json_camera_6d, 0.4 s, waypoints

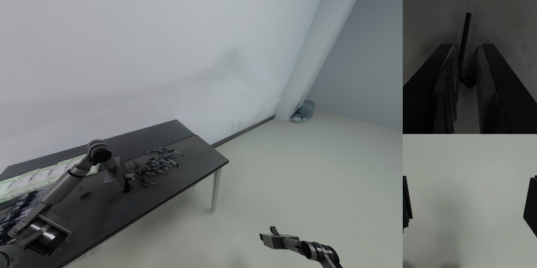R 396 608 662, -2 58 81, 100 2 1, 72. L -398 289 599, 0 82 57, 42 51 -75, 11. Base. Camera 588, -1 -82 -57
{"right": {"position": [0.396, 0.608, 0.662], "rotation": [0.012, -0.814, 0.581, 1.000, 0.021, 0.010], "gripper": 0.072}, "left": {"position": [-0.398, 0.289, 0.599], "rotation": [0.909, -0.238, 0.343, 0.417, 0.514, -0.750], "gripper": 0.011}, "base": [0.000, 0.000, 0.000]}

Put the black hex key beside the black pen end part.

{"right": {"position": [0.395, 0.608, 0.662], "rotation": [0.012, -0.814, 0.581, 1.000, 0.022, 0.009], "gripper": 0.072}, "left": {"position": [-0.396, 0.259, 0.578], "rotation": [0.911, -0.234, 0.340, 0.413, 0.513, -0.752], "gripper": 0.006}, "base": [0.000, 0.000, 0.001]}
